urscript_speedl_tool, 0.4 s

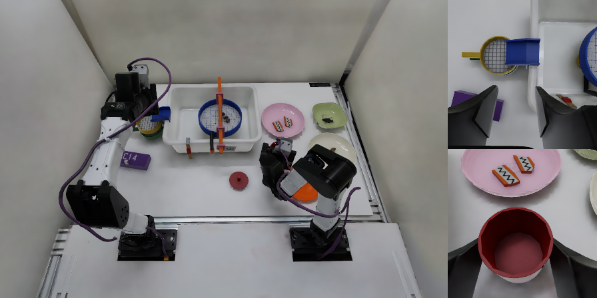R 224 905 544, 32 18 93, 95 -3 -33, 74. L -266 689 596, -3 61 79, 100 -3 5, 46. Camera 959, 0 85 52, 100 0 0

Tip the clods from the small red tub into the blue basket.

speedl(in_tool([-0.008, 0.000, 0.001, 0.01, -0.01, -0.01]), a=5) # right
rq_move(158) # right
speedl(in_tool([0.000, 0.000, 0.000, 0.00, 0.00, 0.00]), a=5) # left
rq_move(120) # left
